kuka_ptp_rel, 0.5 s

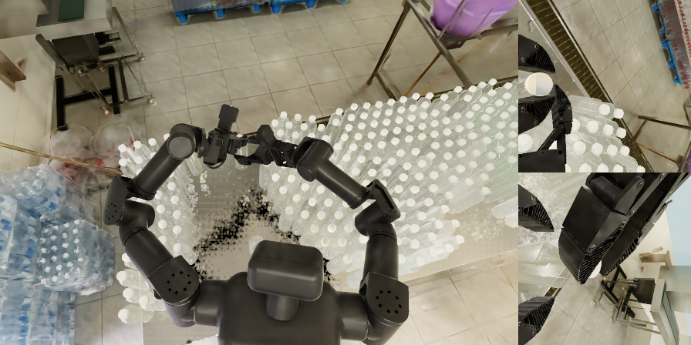R joints -71 -18 65 -85 -62 43 7, 571 168 257, 37 79 -50, 91 -42 0, 82. L joints -72 49 -46 -102 124 64 61, 571 170 335, 67 -22 -71, -31 -95 0, 28. Camera -15 53 1196, 46 3 -89, 9 -100 1

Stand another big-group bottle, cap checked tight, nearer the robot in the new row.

R: PTP_REL {A1 -0.24, A2 0.74, A3 0.13, A4 0.84, A5 0.12, A6 -0.08, A7 0.03}
R: GRIP(81.8)
L: PTP_REL {A1 -0.17, A2 -0.08, A3 -0.09, A4 0.27, A5 0.11, A6 0.21, A7 0.04}
L: GRIP(14.4)
